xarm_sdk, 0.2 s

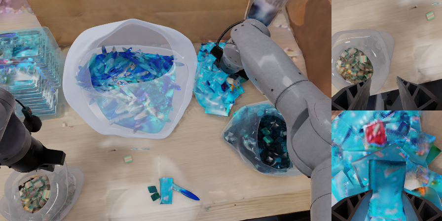R 613 -286 76, 32 -5 -95, -70 -68 -20, 32. L 310 226 223, 0 0 -100, -22 -97 0, 30. Camera 97 -15 843, 46 -7 -88, -14 -99 0
right.set_servo_cartesian([613.3, -285.9, 76.1, -167.9, -14.6, -48.9])
right.set_gripper_position(334)
left.set_servo_cartesian([310.4, 226.3, 222.7, 179.8, -0.2, -12.9])
left.set_gripper_position(312)

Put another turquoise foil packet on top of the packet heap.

right.set_servo_cartesian([614.1, -285.2, 75.6, -167.9, -14.5, -48.9])
right.set_gripper_position(261)
left.set_servo_cartesian([310.6, 226.3, 222.9, 179.8, -0.2, -12.9])
left.set_gripper_position(314)
